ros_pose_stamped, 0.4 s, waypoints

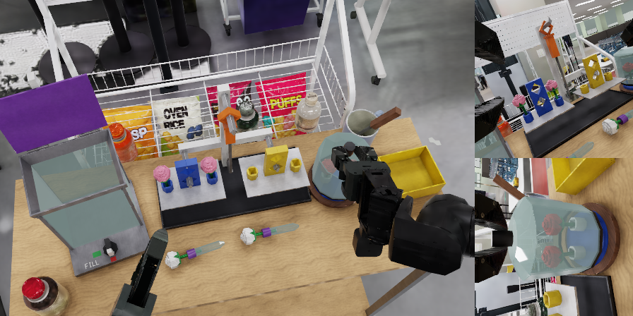R 594 -236 233, 80 -12 -58, 15 99 0, 21. L 446 168 287, 90 -35 -26, -10 41 -91, 48. Camera 152 77 1088, 47 -8 -88, -17 -99 0
right_pose: {position: {x: 0.5940, y: -0.2355, z: 0.2333}, orientation: {x: 0.069, y: 0.887, z: -0.035, w: 0.455}}
right_gripper: {position: 0.0214}
left_pose: {position: {x: 0.4462, y: 0.1681, z: 0.2871}, orientation: {x: -0.329, y: 0.722, z: -0.434, w: 0.427}}
left_gripper: {position: 0.0477}

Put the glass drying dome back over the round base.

right_pose: {position: {x: 0.5923, y: -0.2360, z: 0.2174}, orientation: {x: 0.068, y: 0.889, z: -0.036, w: 0.451}}
right_gripper: {position: 0.0077}
left_pose: {position: {x: 0.4462, y: 0.1682, z: 0.2869}, orientation: {x: -0.329, y: 0.722, z: -0.434, w: 0.427}}
left_gripper: {position: 0.0478}
